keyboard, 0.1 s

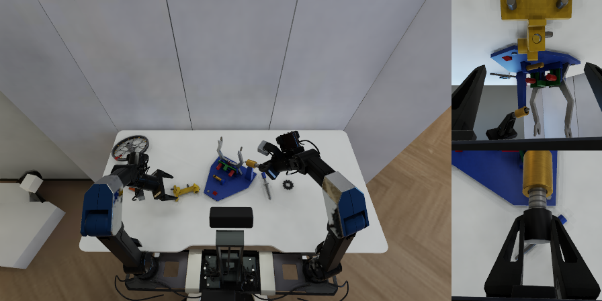R 139 790 467, -52 79 33, 54 0 84, 24. L -225 868 421, 62 76 20, -29 -1 96, 95. Camera 951, -1 82 57, 100 1 0

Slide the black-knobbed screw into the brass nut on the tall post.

R> x24 L> z2
